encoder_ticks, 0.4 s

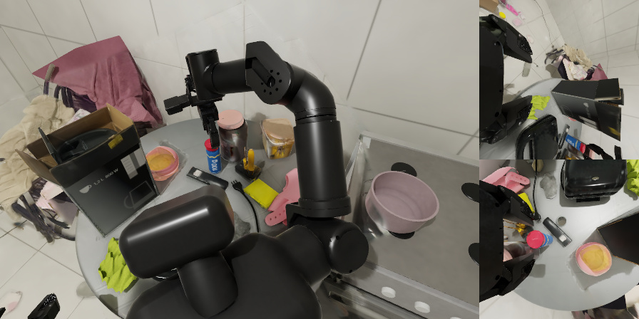R joints 40 -162 -29 -80 -71 32 61, 542 -227 166, 0 0 -100, 98 -18 0, 71. L joints 36 30 94 -159 103 83 0, 270 353 178, 80 -17 -57, -22 -97 -3, 82. Camera -111 20 808, 60 -33 -73, -50 -87 -1
2508,202,1721,1140,1240,2416,2747,71,2462,2394,3114,238,3216,2994,2048,82

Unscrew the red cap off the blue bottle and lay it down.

2527,221,1691,1136,1266,2438,2744,72,2462,2394,3114,238,3216,2994,2048,82
